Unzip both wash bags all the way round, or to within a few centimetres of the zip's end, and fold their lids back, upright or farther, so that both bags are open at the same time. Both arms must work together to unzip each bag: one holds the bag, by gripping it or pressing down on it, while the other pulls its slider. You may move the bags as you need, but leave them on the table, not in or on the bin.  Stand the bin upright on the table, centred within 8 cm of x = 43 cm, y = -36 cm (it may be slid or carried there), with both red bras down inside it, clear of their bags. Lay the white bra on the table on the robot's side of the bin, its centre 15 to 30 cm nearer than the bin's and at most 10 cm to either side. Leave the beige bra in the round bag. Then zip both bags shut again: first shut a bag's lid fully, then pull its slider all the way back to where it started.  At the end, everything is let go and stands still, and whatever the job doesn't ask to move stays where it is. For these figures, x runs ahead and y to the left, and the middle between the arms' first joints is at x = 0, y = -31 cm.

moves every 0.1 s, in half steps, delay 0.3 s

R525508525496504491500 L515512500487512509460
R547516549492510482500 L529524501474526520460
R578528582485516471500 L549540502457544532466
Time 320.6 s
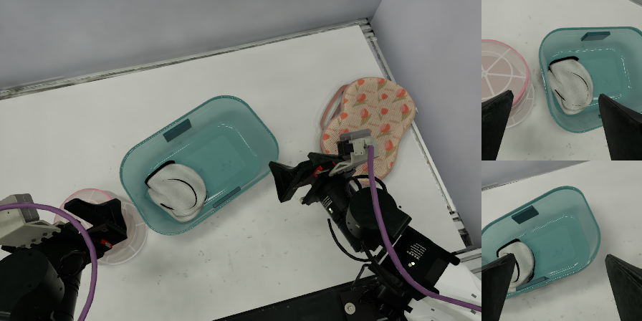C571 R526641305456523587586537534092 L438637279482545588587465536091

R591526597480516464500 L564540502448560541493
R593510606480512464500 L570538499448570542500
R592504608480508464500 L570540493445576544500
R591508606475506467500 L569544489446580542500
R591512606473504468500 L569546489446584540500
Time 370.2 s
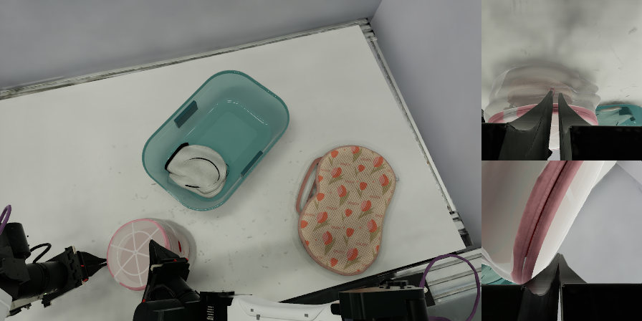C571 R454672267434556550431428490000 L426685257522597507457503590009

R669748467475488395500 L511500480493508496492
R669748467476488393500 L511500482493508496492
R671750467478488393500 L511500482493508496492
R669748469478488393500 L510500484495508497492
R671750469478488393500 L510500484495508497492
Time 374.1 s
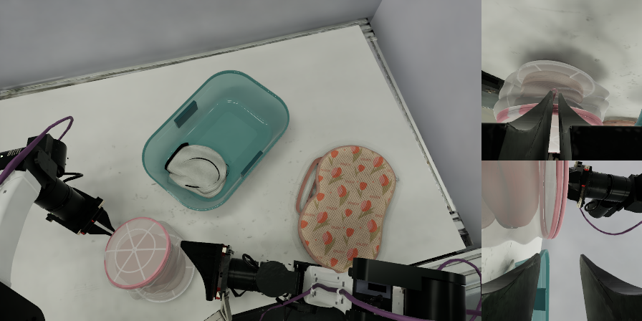C571 R473665265401506512494400500041 L429680274516596476547514587009

L502506515507500498492
L504502509
L503500505
hold
hold
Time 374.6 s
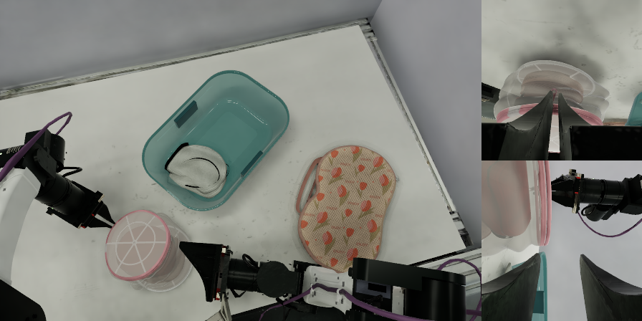C571 R472664265401505511495400500041 L428681279516597482547509588009

hold
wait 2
R487498509500494500500
R475498516500488500500
R461498523500484500500
R456508528499482496500
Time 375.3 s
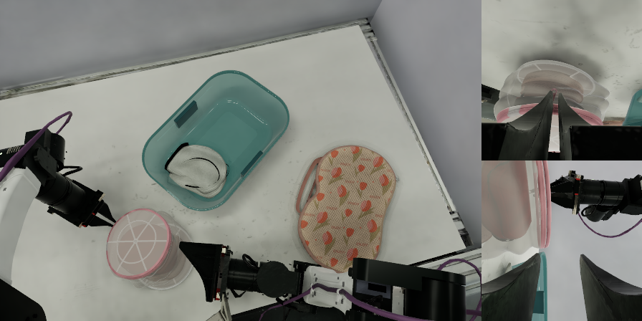C571 R472664264401505511495400500041 L428681279516597483547508588009

R460528519498486491500
R467546506497488487500
R473554499498492485500
R475550500498496485500
R481544503499498487500
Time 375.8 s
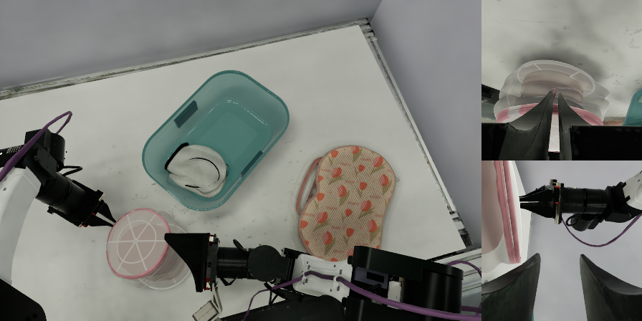C571 R465658268400498503502400499041 L428681279516597483547508588009

R488540505499500489500
R496540507499500489500
R499540506499500489500
R494528507499500489500
R490520508499500489500
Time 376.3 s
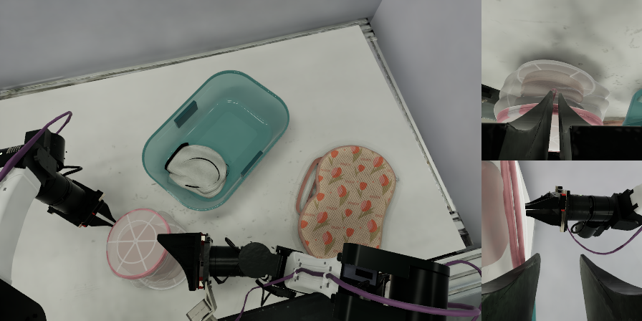C571 R462660268400500501500400499041 L428681279516597482547508588009

R487510509499500489500
R485498509500500492500
R482484508500500494500
R480470507
R469454507
